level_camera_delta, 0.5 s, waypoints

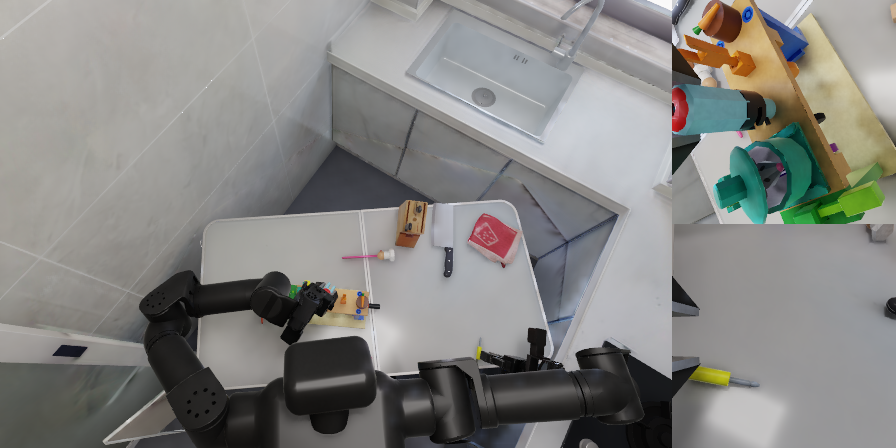R 477 1283 38, -49 81 32, 84 53 -7, 31. L -30 1146 220, 27 87 40, -82 -2 57, 34. Camera 1373, 0 93 35, 100 0 0

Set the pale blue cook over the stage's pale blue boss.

R519516492482518489499 L500500500500500500488
